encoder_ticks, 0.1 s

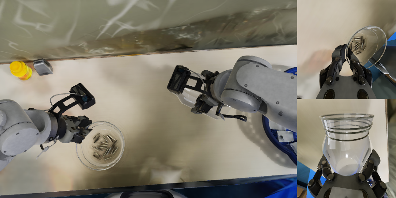R joints 18 -46 -26 -101 -7 -8 55, 443 -149 64, 18 20 -96, 92 -38 9, 108. L joints 57 -29 -50 -118 14 -3 -68, 333 183 51, 10 -43 -90, -69 -68 25, 2. Camera 233 3 797, 25 0 -97, 1 -100 0
2252,1521,1748,899,1970,1954,2672,108,2693,1722,1483,703,2206,2018,1273,2

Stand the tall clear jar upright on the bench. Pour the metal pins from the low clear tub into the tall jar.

2245,1583,1763,836,1943,2014,2590,67,2693,1722,1484,703,2206,2018,1273,0
